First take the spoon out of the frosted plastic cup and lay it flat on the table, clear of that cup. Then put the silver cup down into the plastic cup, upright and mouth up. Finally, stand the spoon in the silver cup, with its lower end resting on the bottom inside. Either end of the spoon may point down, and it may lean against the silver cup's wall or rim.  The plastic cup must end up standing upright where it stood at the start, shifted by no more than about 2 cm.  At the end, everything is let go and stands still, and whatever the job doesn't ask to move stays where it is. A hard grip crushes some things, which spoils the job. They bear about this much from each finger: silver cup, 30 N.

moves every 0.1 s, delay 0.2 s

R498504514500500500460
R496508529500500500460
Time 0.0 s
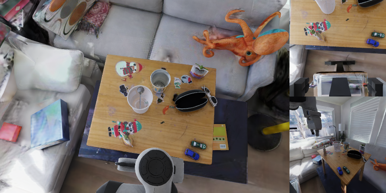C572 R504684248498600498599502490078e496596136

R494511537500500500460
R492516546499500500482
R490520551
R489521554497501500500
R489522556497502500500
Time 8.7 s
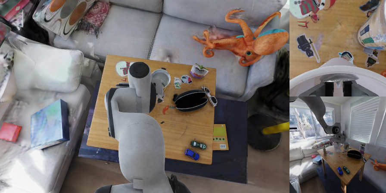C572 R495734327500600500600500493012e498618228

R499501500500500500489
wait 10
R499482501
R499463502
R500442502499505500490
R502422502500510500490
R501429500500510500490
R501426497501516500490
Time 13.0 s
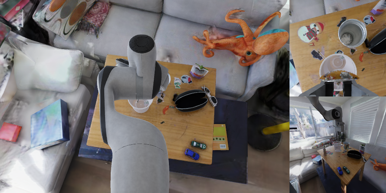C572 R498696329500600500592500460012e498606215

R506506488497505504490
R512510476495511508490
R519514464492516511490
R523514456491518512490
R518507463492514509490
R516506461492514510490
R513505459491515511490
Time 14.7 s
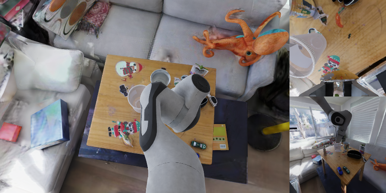C572 R514711297459590488555514418012e507601206

R509512470492513511490
R508515469492514513490
R508523469490516515490
R509531470490517516490
R507526479492512512490
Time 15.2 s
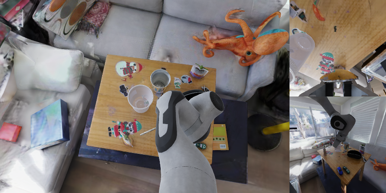C572 R518717287445583490536512407012e510601206

R504532487493511511490
R500537493493511512490
R498537496493510512490
R499544497493510512490
R500545498494510512490
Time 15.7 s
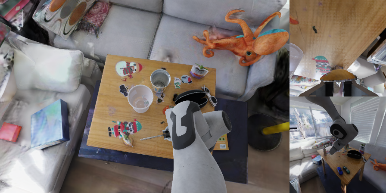C572 R520728280434575494517508402012e514604209

R500543501495509512490
R501535505496507510490
R501530508498504507490
R500524510500501506490
R499520511501500505490
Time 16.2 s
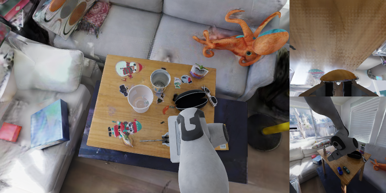C572 R520744276425566499501500400012e519612218

R499518511501499504490
R499516510501499504490
R500515510501499503490
R500514509502499503490
R500514509502499503490
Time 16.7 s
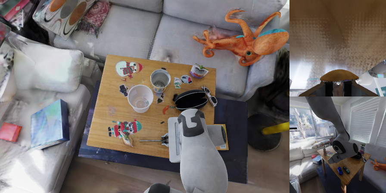C572 R520749277424565499500498400012e522617222

R500514509502499503490
R500512509502499502490
R500510509502499502490
R500507509502499502490
R500505509502499502490
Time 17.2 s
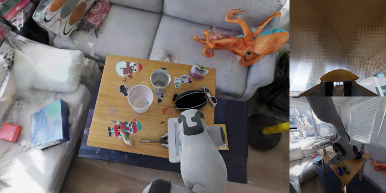C572 R520752277423564499500498400012e522619223

R501505509502499502490
R501505509502499502490
R500505508
R500504505
R500502503
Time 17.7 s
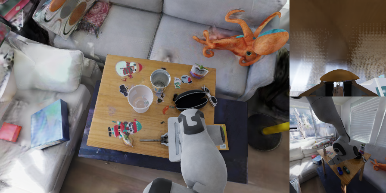C572 R520753278423564500500499400012e523620224

hold
hold
hold
R499500498
R499500498
